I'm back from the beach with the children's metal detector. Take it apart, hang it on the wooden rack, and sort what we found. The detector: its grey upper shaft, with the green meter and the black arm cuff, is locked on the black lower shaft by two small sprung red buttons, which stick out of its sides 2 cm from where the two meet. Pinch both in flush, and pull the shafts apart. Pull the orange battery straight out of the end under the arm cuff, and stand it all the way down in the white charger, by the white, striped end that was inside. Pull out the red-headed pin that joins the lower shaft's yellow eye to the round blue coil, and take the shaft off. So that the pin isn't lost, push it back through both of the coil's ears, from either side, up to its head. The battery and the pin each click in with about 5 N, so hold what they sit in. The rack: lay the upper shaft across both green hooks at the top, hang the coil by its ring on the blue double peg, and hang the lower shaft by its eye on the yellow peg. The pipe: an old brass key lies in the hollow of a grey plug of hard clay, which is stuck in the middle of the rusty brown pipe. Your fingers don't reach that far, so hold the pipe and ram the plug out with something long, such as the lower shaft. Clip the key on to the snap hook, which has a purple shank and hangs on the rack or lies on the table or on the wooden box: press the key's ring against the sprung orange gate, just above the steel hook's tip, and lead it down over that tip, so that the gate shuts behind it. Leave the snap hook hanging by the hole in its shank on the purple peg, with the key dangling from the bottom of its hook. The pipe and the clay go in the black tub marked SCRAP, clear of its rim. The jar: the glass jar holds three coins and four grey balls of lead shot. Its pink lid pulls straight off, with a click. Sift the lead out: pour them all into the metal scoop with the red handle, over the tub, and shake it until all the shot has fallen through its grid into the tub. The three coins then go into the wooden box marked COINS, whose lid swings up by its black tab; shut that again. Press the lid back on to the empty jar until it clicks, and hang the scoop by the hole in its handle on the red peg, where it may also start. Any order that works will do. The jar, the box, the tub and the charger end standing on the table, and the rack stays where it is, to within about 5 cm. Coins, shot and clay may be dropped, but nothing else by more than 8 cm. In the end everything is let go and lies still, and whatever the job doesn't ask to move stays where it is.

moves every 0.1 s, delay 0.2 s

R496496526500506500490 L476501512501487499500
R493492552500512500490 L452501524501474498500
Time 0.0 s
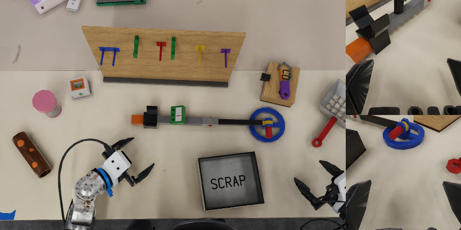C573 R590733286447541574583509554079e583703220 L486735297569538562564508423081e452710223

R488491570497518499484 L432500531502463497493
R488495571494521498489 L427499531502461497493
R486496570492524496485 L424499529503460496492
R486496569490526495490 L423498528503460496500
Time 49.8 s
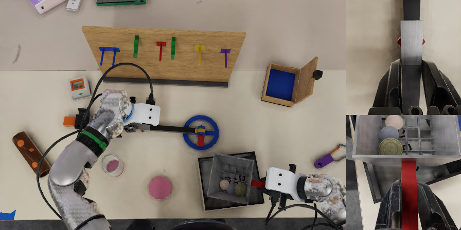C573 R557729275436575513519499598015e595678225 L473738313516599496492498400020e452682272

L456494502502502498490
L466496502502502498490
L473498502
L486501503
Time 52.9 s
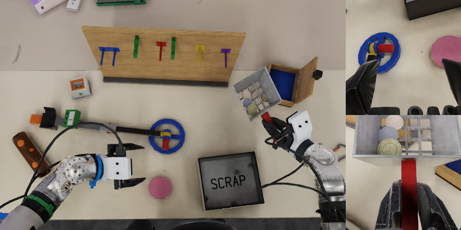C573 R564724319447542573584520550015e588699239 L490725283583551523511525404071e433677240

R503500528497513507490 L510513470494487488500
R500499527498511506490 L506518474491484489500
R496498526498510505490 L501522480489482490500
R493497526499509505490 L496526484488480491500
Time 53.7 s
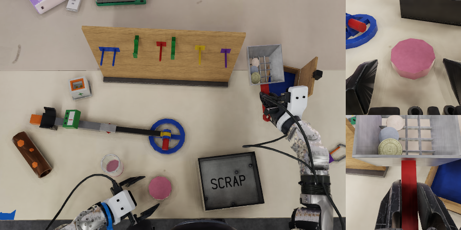C573 R563728336461539583589540523015e578705252 L491738271578538549552504415072e434685229

R500495509518504518490 L502502492497499498500
R501493507514502511490 L502501491497500498500
R500492504508501504490 L502501492496500498500
R499487505506503508490 L502501494497500499500
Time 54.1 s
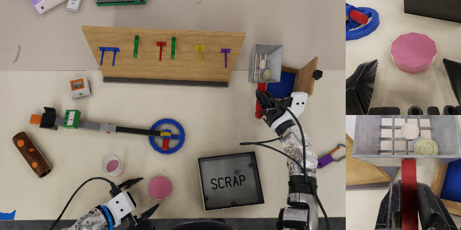C573 R563730337460519590581554524015e573709252 L491738271578539550553503415072e434686228

R496484507507506517490 L502500496
R496480509509509524490 L500501498
R500480509509510525490
R502480508510509527490
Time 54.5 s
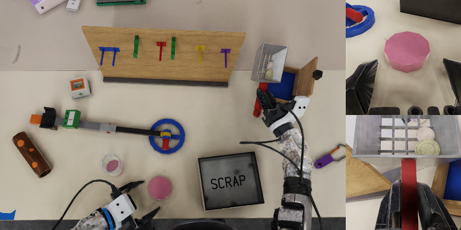C573 R563728338465509593573566521015e570711252 L492738269578539549553501415072e434686227

R502479507510509528490
R502478506512507529490
R503475505514506530490
R505476505515506530490
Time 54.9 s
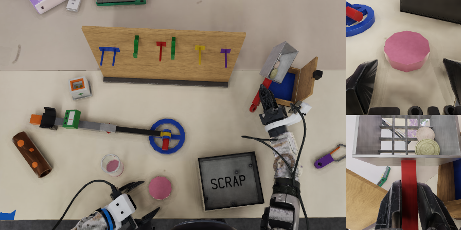C573 R564725339477492597549585518015e564713252 L492738269578539549553501415072e434686227

R504478504515505531490
R501482503511502519490
R497486503507500508490
R493487503505498501490
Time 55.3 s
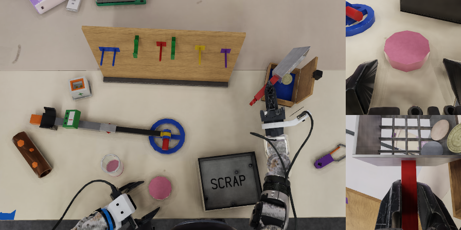C573 R568721340493475597520595526015e560714254 L492738269578539549553501415072e434686227

R491488504504497500490
R491488504504497499490
R490488504504497499490
R492490503503497499490
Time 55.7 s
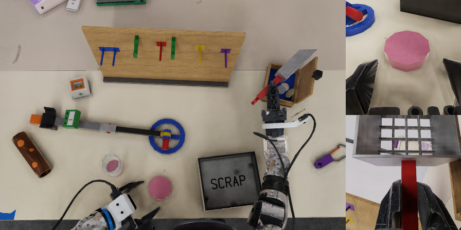C573 R568721340494474596518595527015e560714254 L492738269578539549553501415072e434686227

R494492502502498499490
R496496502
R499498501
hold
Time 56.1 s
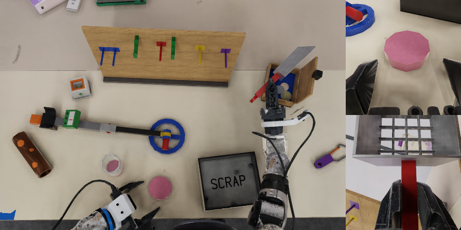C573 R567718340492471595518594530015e559714255 L492738269578539549553501415072e434686227

R500502500
R500502500
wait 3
R496498500495497487490 L506502505500500500506
R493495500491495474490 L511504510500500499506
R486487497492492462490 L517507513
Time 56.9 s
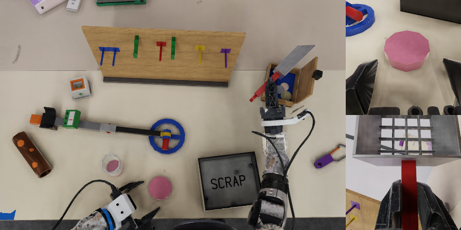C573 R567718341491473596520594528015e561714254 L492738270578539549553501415074e434687228

R483482496495491460490 L518510512
R476476488508490462490 L513510509
R473471481520489465490 L509508506
R470467475529487468490 L504505502
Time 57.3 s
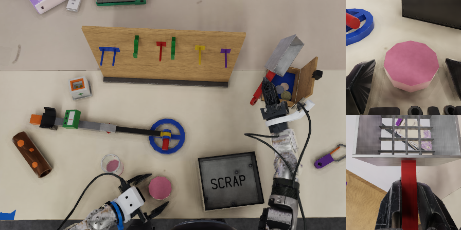C573 R560713338469486594559574531015e566714250 L498741275578538549553500415078e436692230

R470465473532486468490 L502502501
R468467474532485468490 L501501501501500501460
R467470475531485467490 L501501501501500500460
R464475479529485466490 L501500501501500500460
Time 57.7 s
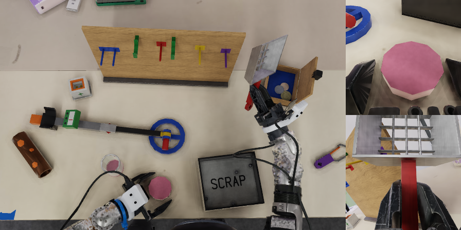C573 R550703330448471580570538560015e568713248 L499741275578539549553500415066e437693230

R461476482528485464490 L501500501501500500460
R458483487526484462490 L501500500501500500460
R457490490524484461490 L501500500501500500460
R456498495522484460490
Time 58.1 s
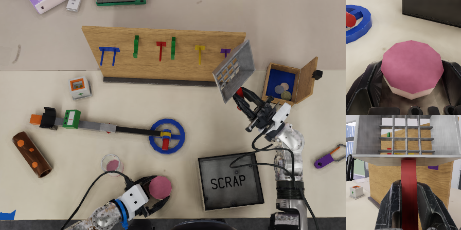C573 R536695324421476557561486578015e570710252 L499742275578538549554500416057e437693230

R457505498520484458490
R457509502519484457490
R457512504519485456490
R458514504519486455490
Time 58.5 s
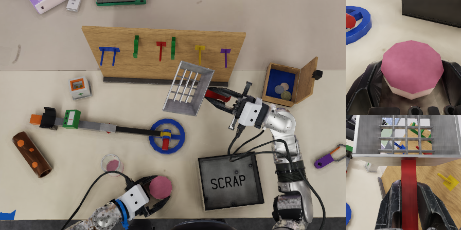C573 R519694322406508533523442578015e570702262 L499742275578538550554500416057e437694230

R460515505520487454490
R462513506520488455490
R464512506521488455490
R469509508523491456490
